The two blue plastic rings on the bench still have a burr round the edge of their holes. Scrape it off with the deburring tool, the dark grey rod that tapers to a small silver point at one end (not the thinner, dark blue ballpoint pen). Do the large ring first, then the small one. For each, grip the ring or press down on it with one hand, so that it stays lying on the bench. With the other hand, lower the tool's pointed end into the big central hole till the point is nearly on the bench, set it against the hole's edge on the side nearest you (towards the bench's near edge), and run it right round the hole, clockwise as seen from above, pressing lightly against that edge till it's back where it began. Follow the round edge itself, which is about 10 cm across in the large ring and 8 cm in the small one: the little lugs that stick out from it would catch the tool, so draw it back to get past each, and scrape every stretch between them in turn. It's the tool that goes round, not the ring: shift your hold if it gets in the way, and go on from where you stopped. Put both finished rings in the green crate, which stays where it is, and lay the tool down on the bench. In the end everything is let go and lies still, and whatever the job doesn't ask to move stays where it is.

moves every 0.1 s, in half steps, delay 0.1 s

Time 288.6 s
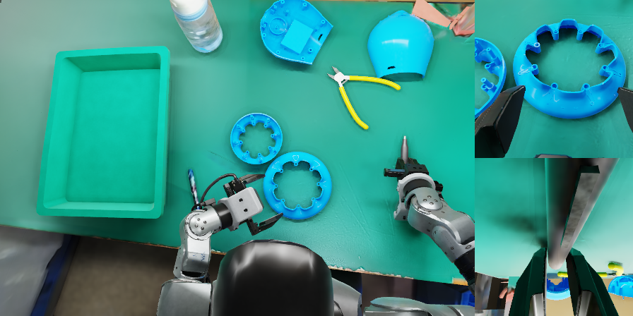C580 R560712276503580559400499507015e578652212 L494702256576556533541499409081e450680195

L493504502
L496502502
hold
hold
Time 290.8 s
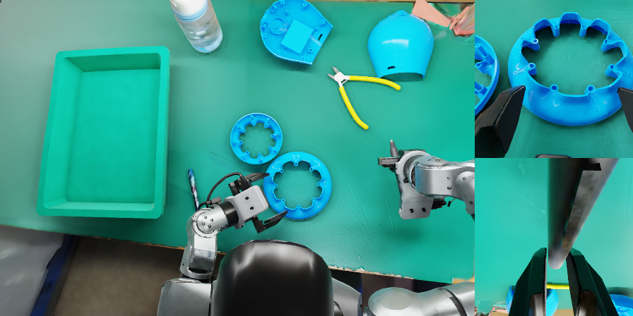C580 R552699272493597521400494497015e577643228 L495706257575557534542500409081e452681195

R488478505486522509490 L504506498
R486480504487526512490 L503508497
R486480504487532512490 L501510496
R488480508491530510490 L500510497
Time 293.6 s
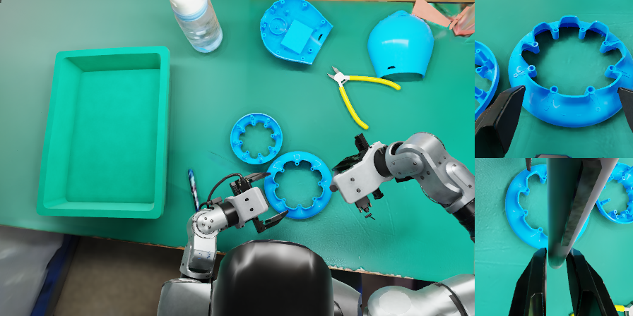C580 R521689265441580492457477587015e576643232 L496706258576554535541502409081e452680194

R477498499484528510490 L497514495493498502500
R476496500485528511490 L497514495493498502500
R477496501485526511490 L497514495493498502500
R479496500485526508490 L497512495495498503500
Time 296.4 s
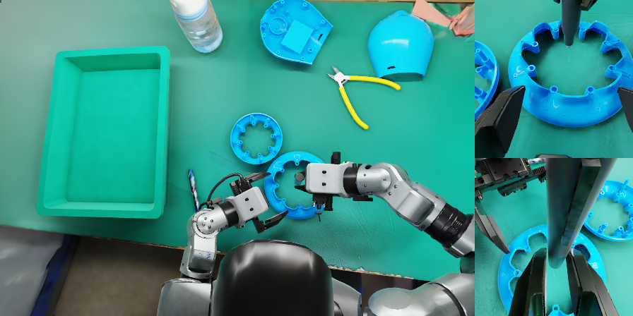C580 R502695262419559504506502600015e573654230 L496706258576554535541501409081e452680195

R509508502500500494490 L497514495495498503500
R509506502500500494490 L497514495495498503500
R509506502498500493490 L497514495495498503500
R509504502499500492490 L497514495495498503500
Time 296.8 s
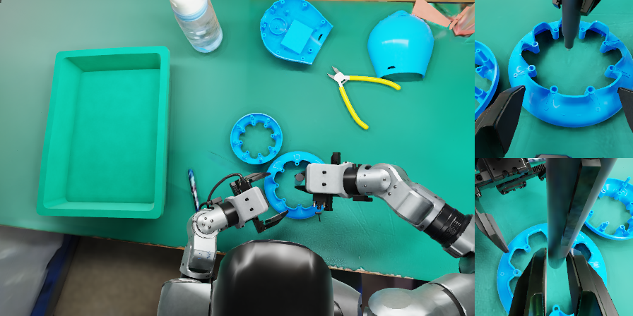C580 R502695262419559504506502600015e573654230 L496706258576554535541501409081e452680195

R509504502500500494490 L497514495495498503500
R506500500 L497514495495498503500
R501498499 L497514495495498503500
L497514495495498503500
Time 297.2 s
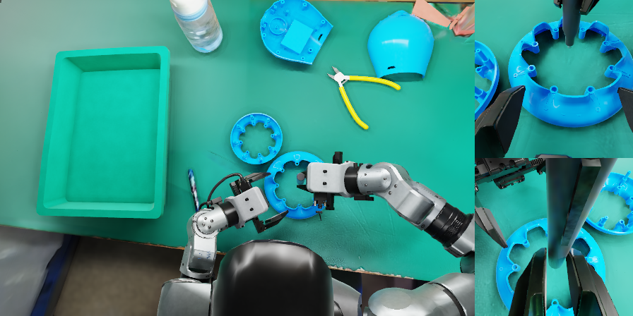C580 R504696262421561504507502600015e573654230 L496706258576554535541501409081e452680195

L497514495495498503500
L497514495493498502500
L497514495493498502500
R497508495492500503490 L495516493493498502500
R494514489482502508490 L495518493492498503500
R495516490482502508490 L495516493492500503500
R495514488485502508490 L495518493492500503500
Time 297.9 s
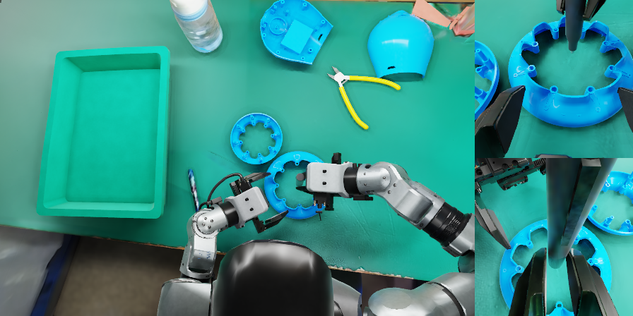C580 R503697261419559501506506600015e572655230 L496706258576554535541501409081e452680195

R495512485486502507490 L494520492492500503500
R495510485486502507490 L493522493489498504500
R495508485489502506490 L491522492489498504500
R495508485493500505490 L491524492488498505500
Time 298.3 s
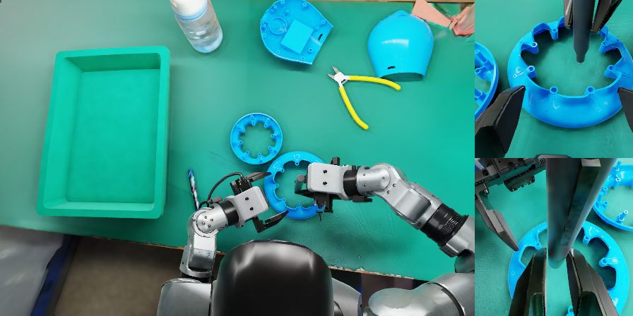C580 R502699259418557498507513599015e572656229 L496706258577554534540501408081e452681195

R493506483496500504490 L490524491488498505500
R494504489 L491524489488498505500
R494504489 L491526489488498505500
R494502489 L490526491488498505500
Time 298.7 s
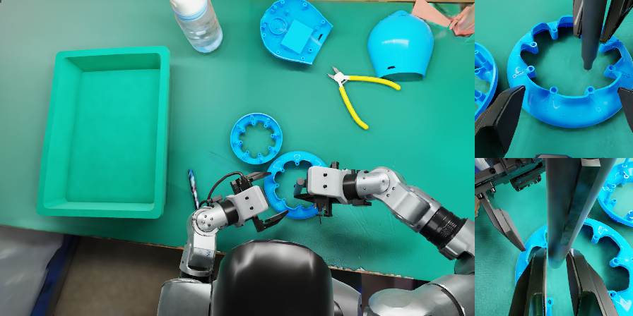C580 R502700257417555497507516598015e572657228 L496706258577554533539501408081e452681196

R493502486 L488528489488498505500
R493502486 L488528489488498505500
R495504488 L488530489486496507500
R495504488 L488528489486496507500
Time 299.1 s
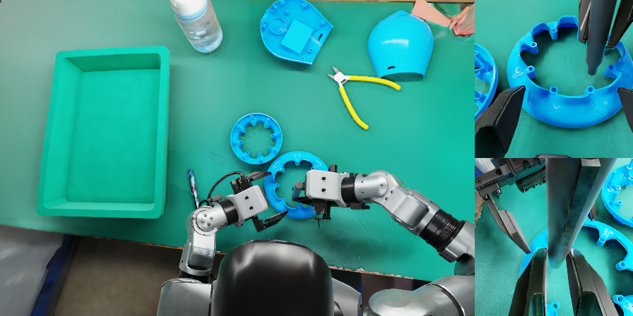C580 R501700255416555497506516599015e572657228 L496706258578554533538501408081e451681196

R496502486 L489528488486496507500
R496502486499500501490 L488528489486496507500
R498502487 L488528489486496507500
R498502487 L488528489486496507500
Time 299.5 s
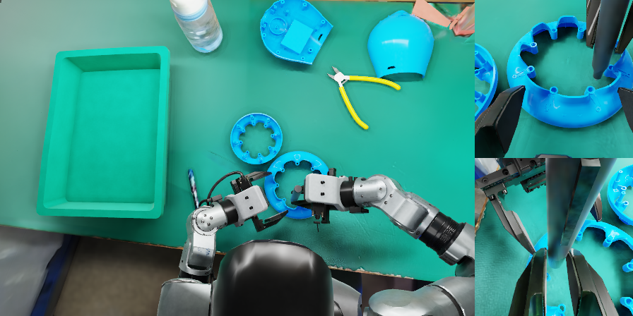C580 R501700253416554497506516599015e572657227 L496706258578554533538501408081e451681196

R496502486500500503490 L488528489486496507500
R496502486 L488528489486496507500
R495500490 L488528489486496507500
R495500493 L488528489486496507500
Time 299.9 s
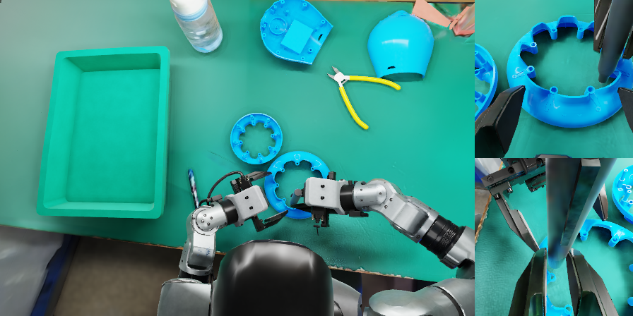C580 R500700252416554497507516599015e573658226 L496706258578554532538501408081e451681196

R498502493 L488528489486496507500
R498502493 L488528489486496507500
R497500495 L488528489486494507500
R498500496 L488530489486494507500
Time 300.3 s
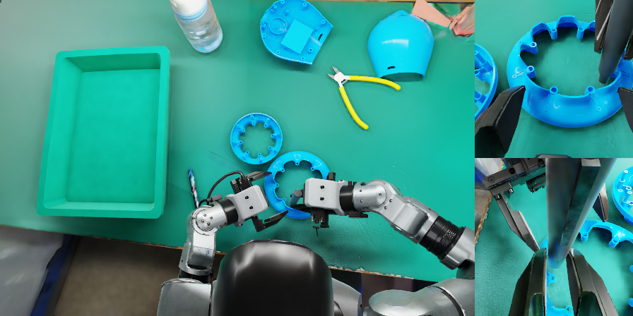C580 R500700252416554498507515599015e573658226 L496706258578554532538501408081e451681196

R498502496 L488528489486496507500
R498500496 L488528489486496507500
R498500496 L488530489486494507500
R498500496 L488528489486494507500
R498500496 L488528489486494507500
L488528489486494507500
L488528489486494507500
L488528489486496507500
R499500499496500502490 L487530488486496507500
R499500499494500500490 L487532488486496507500
R494500500 L485534487485494508500
R490500499496500502490 L485534487485494508500
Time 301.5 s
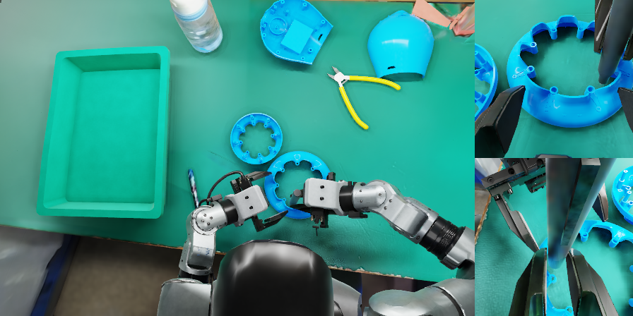C580 R500700252416554498508516598015e572658226 L496706258578554532538501407081e451681196

R486500501 L485534487485494508500
R483500504499498504490 L485534487485494508500
R492500506499498504490 L485534487485494508500
R501500508500500506490 L485534487485494508500
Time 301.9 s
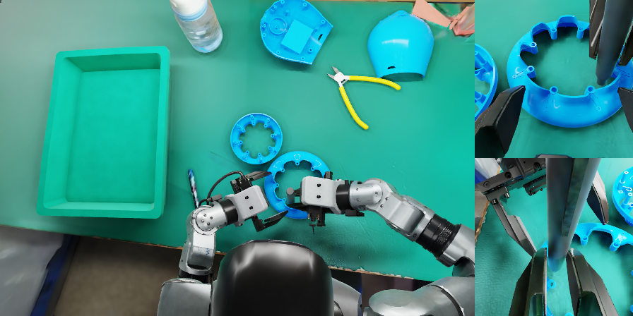C580 R498701252415553497508517598015e572659226 L496706258578554532538501407081e451681196

R511498515505500507490 L485534487485494508500
R517498523506500508490 L485534487485494508500
R512496529509502508490 L485534487485494508500
R504498538512506508490 L485534487485494508500
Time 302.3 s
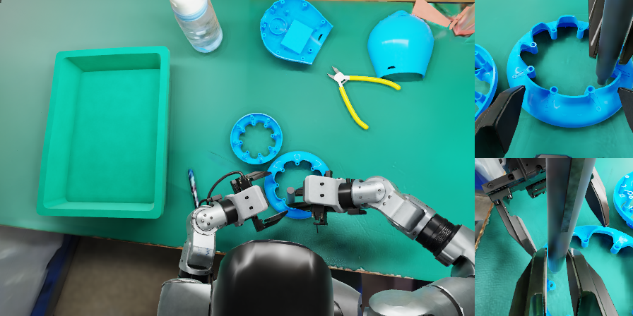C580 R499700253413549495505518598015e571660226 L496706258578554532538501407081e451681196

R492496533512506508490 L485534487485494508500
R488498529512504505490 L485534487485494508500
R487498518510504504490 L485534487485494508500
R488500511510504501490 L485534487485494508500
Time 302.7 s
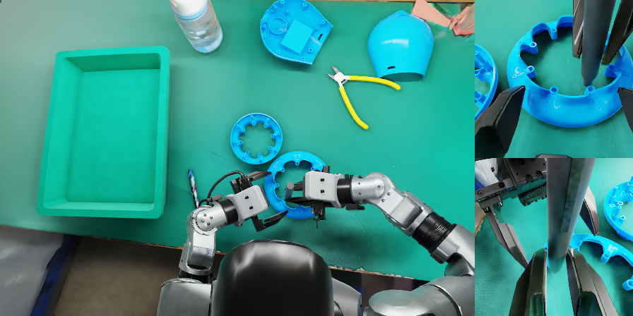C580 R497700255410544498505515599015e570661226 L496706258578554532538501407081e451681196

R491500508510504501490 L485534487485494508500
R490498505507502501490 L485534487485494508500
R489498504506502502490 L485534487485494508500
R489498509 L485534487485494508500
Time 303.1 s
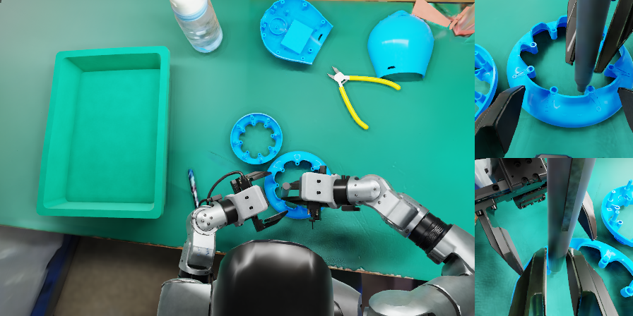C580 R495700256410544501506512599015e569663226 L496706258578554532538501407081e451681196

R489498512 L485534487485494508500
R494500516 L485534487485494508500
R494500519506502500490 L485534487485494508500
R497500521506502500490 L485534487485494508500
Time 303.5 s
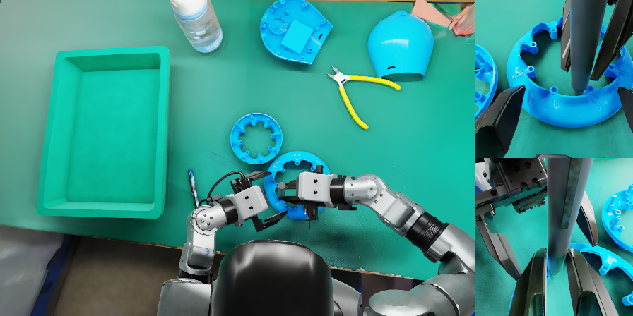C580 R494700256410543500506511599015e568663227 L496706258578554532538501407081e451681196

R497500521507502501490 L485534487485494508500
R503500518507502501490 L485534487485494508500
R509500514508502499490 L485534487485494508500
R511500512508502499490 L485534487485494508500
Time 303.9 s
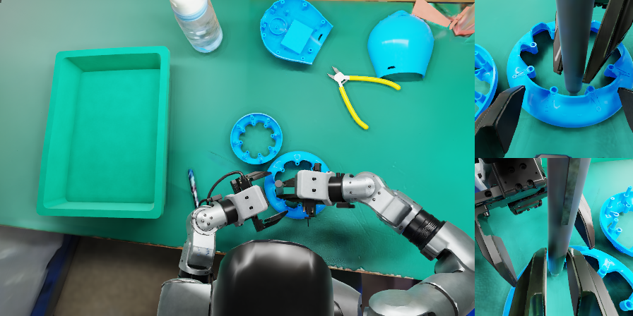C580 R493701257409542500505511599015e567664227 L496706258578554532538501407081e451681196

R513500512507504498490 L485534487485494508500
R514498515508504499490 L485534487485494508500
R516498515508504499490 L485534487485494508500
R515496516508504499490 L485534487485494508500
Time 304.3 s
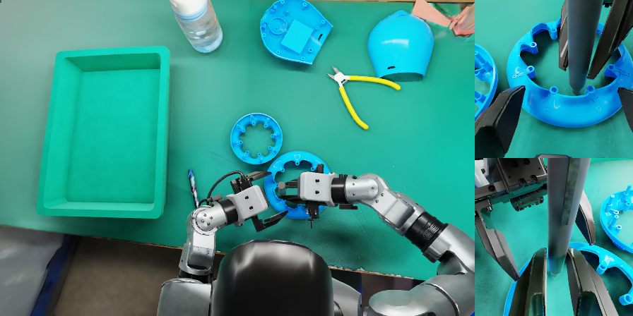C580 R494701257409541501505509599015e568664226 L496706258578554532538501407081e451681196

R518498516507504498490 L485534487485494508500
R518498516507504498490 L485534487485494508500
R512498516507504498490 L485534487485494508500
R510498516507504498490 L485534487485494508500
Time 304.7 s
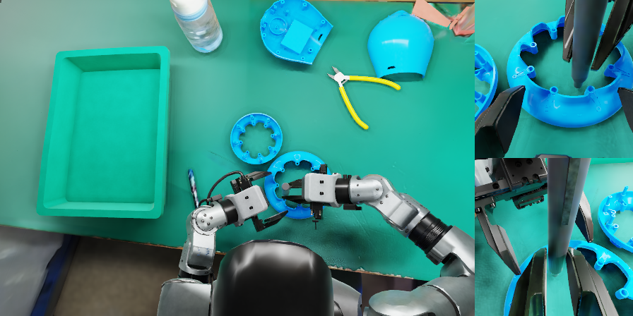C580 R496700257409540501505507600015e569663225 L496706258578554532538501407081e451681196

R508500515505504497490 L485534487485494508500
R508500515504504498490 L485534487485494508500
R508500515504504498490 L485534487485494508500
R507500517504504498490 L485534487485494508500
R505500512 L485534487485494508500
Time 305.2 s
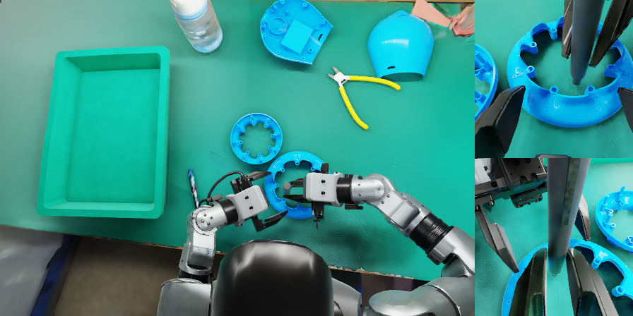C580 R496700257409540502505506600015e569663225 L496706258578554532538501407081e451681196

R503500508 L485534487485494508500
R500498506 L485534487485494508500
R500498503 L485534487485494508500
L485534487485494508500
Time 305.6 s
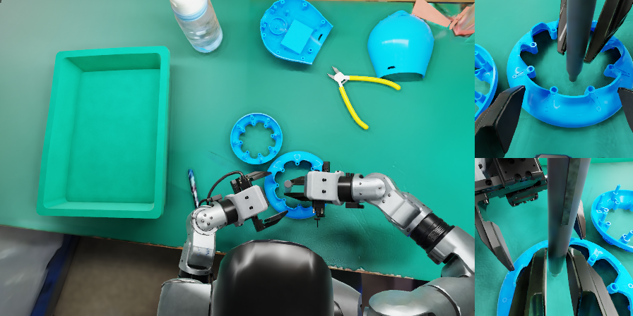C580 R497700258409541503506505600015e569663225 L496706258578554532538501407081e451681196

L485534487485494508500
L485534487485494508500
L485534487485494508500
R507498493492500503490 L485534487485494508500
R516498485483500507490 L485534487485494508500
R523498477476502509490 L485534487485494508500
R524500476476502509490 L485534487485494508500
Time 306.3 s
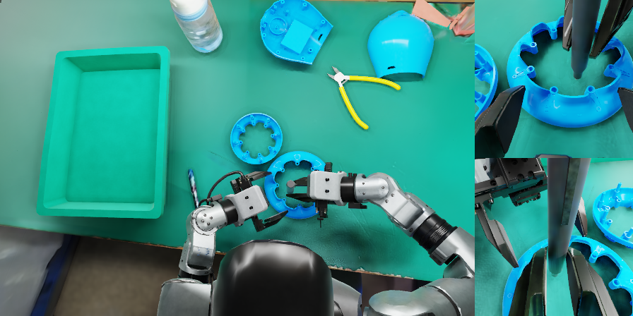C580 R498700257408540502506510599015e570662225 L496706258578554532538501407081e451681196

R513498474485502508490 L485534487485494508500
R503498473493502507490 L485534487485494508500
R494498476498502506490 L485534487485494508500
R490498481500500506490 L485534487485494508500
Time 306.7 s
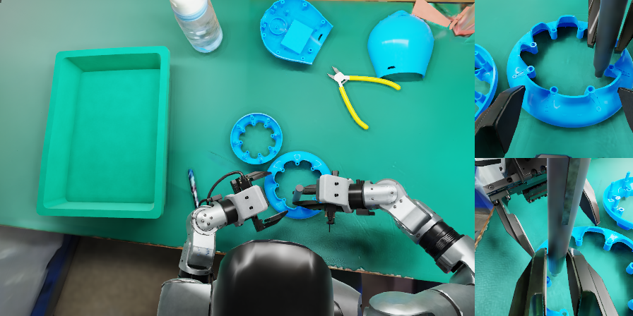C580 R501700253407537500507518598015e571662222 L496706258578554532538501407081e451681196

R487502488 L485534487485494508500
R484502491499500504490 L485534487485494508500
R481502497 L485534487485494508500
R483502498 L485534487485494508500
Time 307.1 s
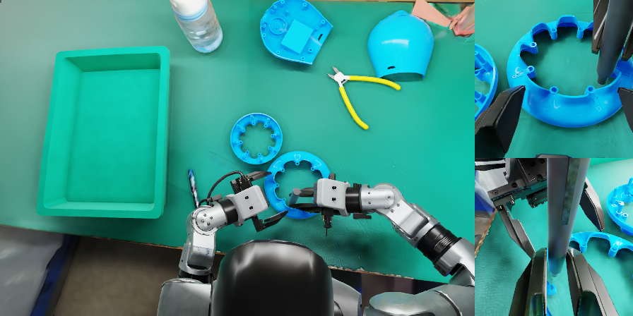C580 R499700253406535501507517598015e571662221 L496706258578554532538501407081e451681196

R493504499499498504490 L485534487485494508500
R503504500 L485534487485494508500
R509504502500500506490 L485534487485494508500
R510502506 L485534487485494508500
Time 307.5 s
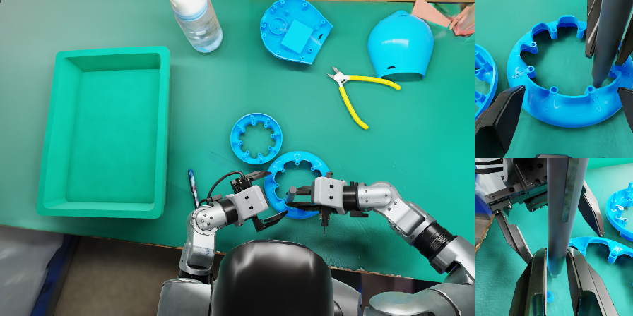C580 R498700253406533501506516598015e570663222 L496706258578554532538501407081e451681196

R512500511500502506490 L485534487485494508500
R512498511 L485534487485494508500
R507496507 L485534487485494508500
R503498503 L485534487485494508500
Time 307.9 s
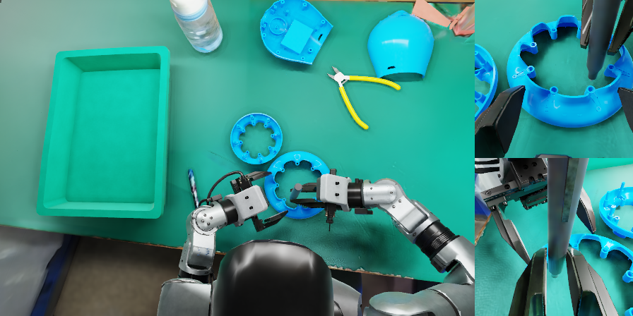C580 R500700255405531501507515599015e570663222 L496706258578554532538501407081e451681196

L485534487485494508500
L485534487485494508500
L485534487485494508500
L485534487485494508500
L485534487485494508500
L485534487485494508500
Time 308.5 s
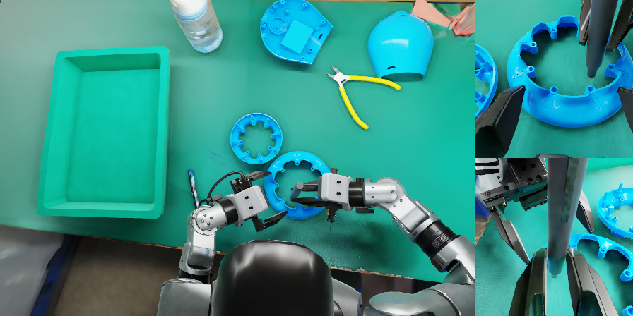C580 R500699255405531502507516599015e570664222 L496706258578554532538501407081e451681196

L485534487485494508500
R495500506503500508490 L485534487485494508500
R489502512507502517490 L485534487485494508500
R485502514508502515490 L485534487485494508500
R485504511508502509490 L485534487485494508500
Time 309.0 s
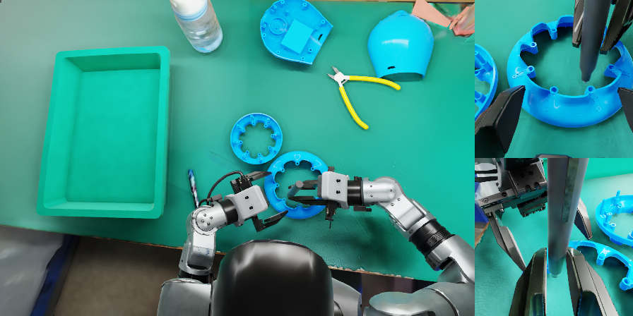C580 R498699257403524503506515599015e568666222 L496706258578554532538501407081e451681196

R484504500506500505490 L485534487485494508500
R481502491506500505490 L485534487485494508500
R484502488506500502490 L485534487485494508500
R485504490 L485534487485494508500
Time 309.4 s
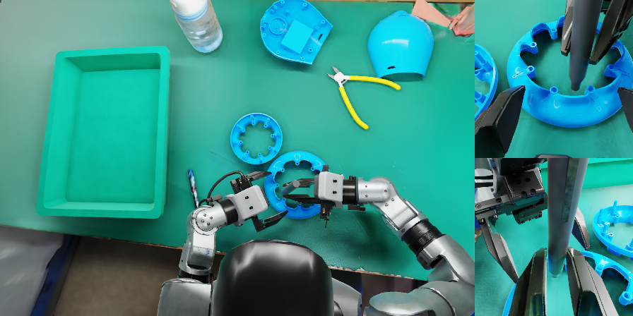C580 R496699257402520504507511599015e566668222 L496706258578554532538501407081e451681196

R486502498 L485534487485494508500
R486502504 L485534487485494508500
R486502509503498500490 L485534487485494508500
R491504510 L485534487485494508500
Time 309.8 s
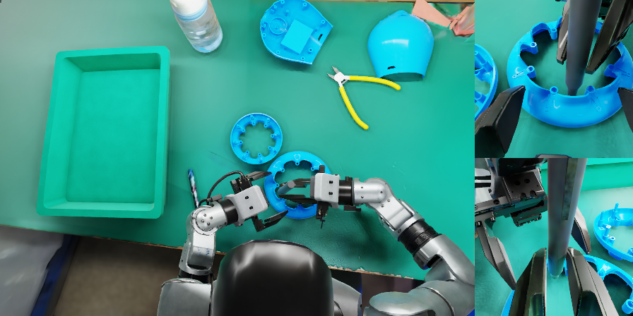C580 R494699258402519505507510599015e565669222 L496706258578554532538501407081e451681196

R499506504 L485534487485494508500
R504506498504498498490 L485534487485494508500
R508502497 L485534487485494508500
R514500496506500500490 L485534487485494508500
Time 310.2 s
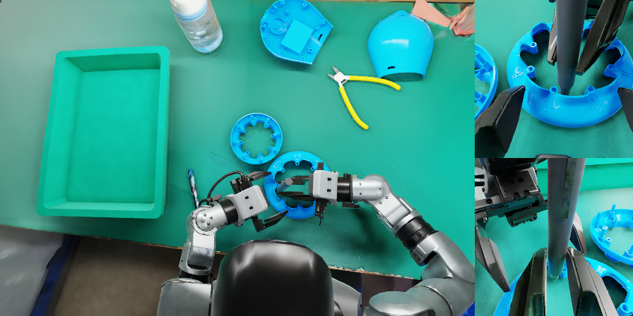C580 R493699259402519505506508599015e564669223 L496706258578554532538501407081e451681196

R518500497506500500490 L485534487485494508500
R517498499 L485534487485494508500
R510500498 L485534487485494508500
R505502497 L485534487485494508500
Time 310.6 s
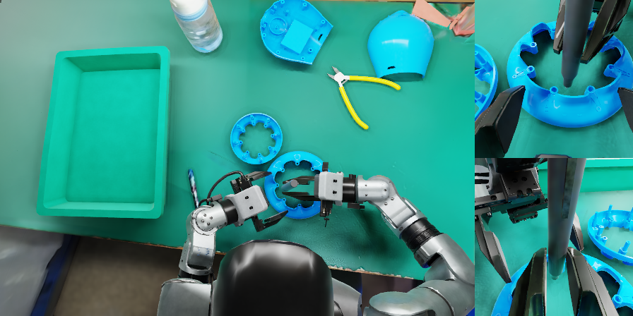C580 R496699259402519505506506600015e565669222 L496706258578554532538501407081e451681196

R503502497 L485534487485494508500
L485534487485494508500
R501502499 L485534487485494508500
L485534487485494508500
L485534487485494508500
L485534487485494508500
R502502507504500498490 L485534487485494508500
R502502515510500498490 L485534487485494508500
R497504521511500499490 L485534487485494508500
R492500525511498499490 L485534487485494508500
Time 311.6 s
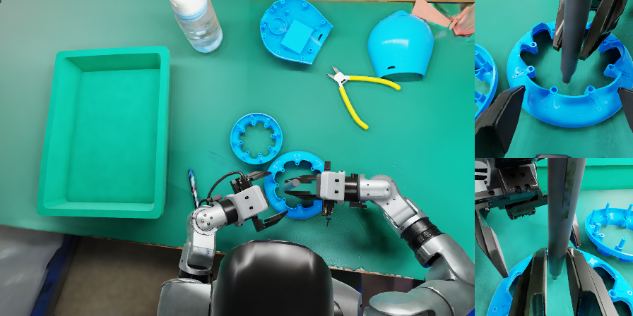C580 R497700260402519506507503600015e565669223 L496706258578554532538501407081e451681196

R483500519508498499490 L485534487485494508500
R478500513507500498490 L485534487485494508500
R476498509 L485534487485494508500
R482500508504500498490 L485534487485494508500
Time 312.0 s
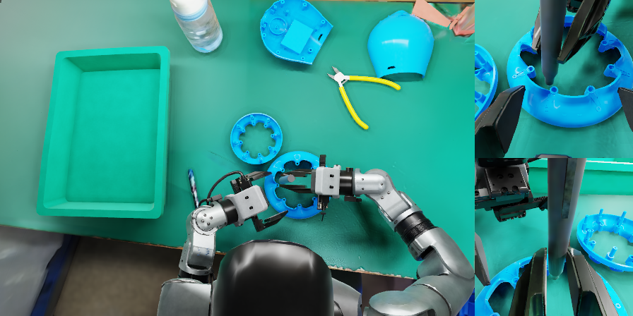C580 R494700263402519507507499600015e562670225 L496706258578554532538501407081e451681196

R488496511 L485534487485494508500
R495498514 L485534487485494508500
R500500518503500500490 L485534487485494508500
R504500522 L485534487485494508500
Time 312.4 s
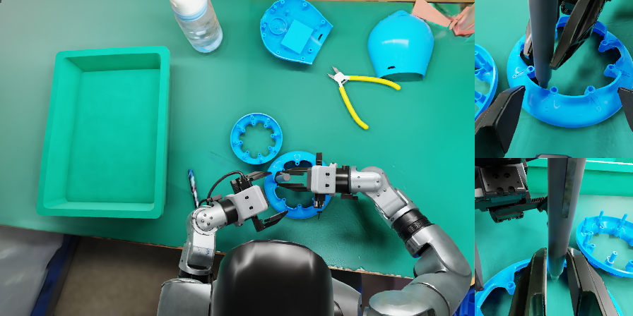C580 R493700264402520505505497600015e561670226 L496706258578554532538501407081e451681196

R505498515504502501490 L485534487485494508500
R506496505507502501490 L485534487485494508500
R507494495507500501490 L485534487485494508500
R509496490507500501490 L485534487485494508500
